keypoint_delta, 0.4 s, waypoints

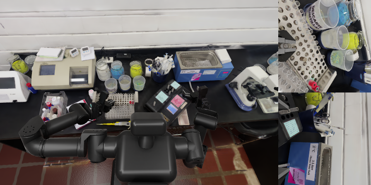R 377 942 632, -25 27 93, 96 -1 26, 107. L -173 1042 565, 42 62 66, 84 0 -54, 11. Camera 1131, 2 85 53, 100 -2 0

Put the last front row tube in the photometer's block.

L502419502492498507509498496
